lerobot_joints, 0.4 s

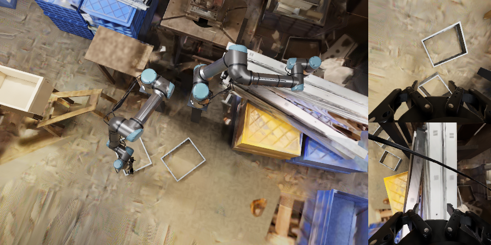R joints 14 -61 70 -99 -90 22, 301 -837 1025, 0 -1 -100, 99 -12 0, 82. L joints 254 -15 81 -148 -77 -124, -659 186 456, 7 -25 -97, 95 31 -1, 88. Camera -596 -256 3012, 17 5 -98, 29 -96 0
{"right_j1.pos": 14.3, "right_j2.pos": -61.0, "right_j3.pos": 70.0, "right_j4.pos": -99.1, "right_j5.pos": -90.2, "right_j6.pos": 21.6, "right_grip.pos": 94, "left_j1.pos": 254.0, "left_j2.pos": -14.7, "left_j3.pos": 81.1, "left_j4.pos": -148.4, "left_j5.pos": -77.4, "left_j6.pos": -124.3, "left_grip.pos": 100}

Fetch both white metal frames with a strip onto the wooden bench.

{"right_j1.pos": 14.3, "right_j2.pos": -61.0, "right_j3.pos": 70.0, "right_j4.pos": -99.1, "right_j5.pos": -90.2, "right_j6.pos": 21.6, "right_grip.pos": 94, "left_j1.pos": 268.0, "left_j2.pos": 1.7, "left_j3.pos": 75.6, "left_j4.pos": -162.5, "left_j5.pos": -82.2, "left_j6.pos": -124.1, "left_grip.pos": 100}
